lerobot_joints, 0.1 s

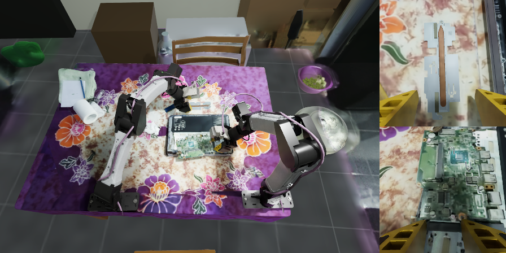R joints 17 97 46 -31 -46 -79, 233 -116 49, -12 72 -68, 99 16 0, 37. L joints -25 148 128 -52 31 60, 470 -5 35, 1 -58 -81, -100 0 -2, 63. Camera -154 -2 896, 49 0 -87, -1 -100 -1
{"right_j1.pos": 16.7, "right_j2.pos": 97.2, "right_j3.pos": 46.2, "right_j4.pos": -31.2, "right_j5.pos": -46.4, "right_j6.pos": -79.3, "right_grip.pos": 39, "left_j1.pos": -25.1, "left_j2.pos": 147.6, "left_j3.pos": 127.8, "left_j4.pos": -52.5, "left_j5.pos": 31.4, "left_j6.pos": 60.5, "left_grip.pos": 67}

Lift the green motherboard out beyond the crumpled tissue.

{"right_j1.pos": 16.7, "right_j2.pos": 97.2, "right_j3.pos": 46.2, "right_j4.pos": -31.2, "right_j5.pos": -46.4, "right_j6.pos": -79.3, "right_grip.pos": 28, "left_j1.pos": -28.1, "left_j2.pos": 128.4, "left_j3.pos": 108.3, "left_j4.pos": -48.9, "left_j5.pos": 26.6, "left_j6.pos": 54.8, "left_grip.pos": 68}
